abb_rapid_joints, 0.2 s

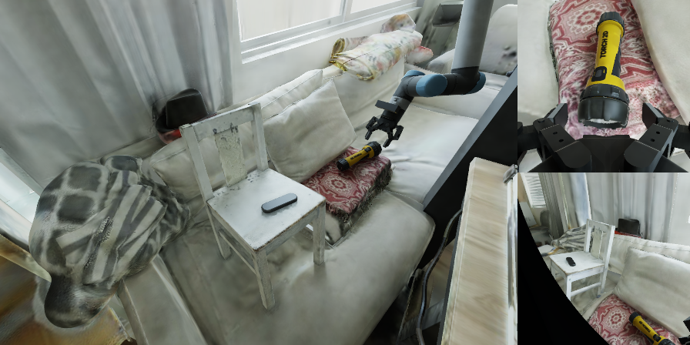R joints -232 6 110 -182 -64 -123, 341 -49 211, 11 56 -82, 91 -38 -14, 85. Camera 228 880 825, 48 -54 -69, -79 -61 -6
MoveAbsJ [-232.3,6.2,110.2,-181.8,-64.1,-122.9], vmax, fine, tool0;
g_MoveTo 84.7;

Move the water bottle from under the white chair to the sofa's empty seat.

MoveAbsJ [-224.9,4.6,116.6,-193.8,-61.3,-116.3], vmax, fine, tool0;
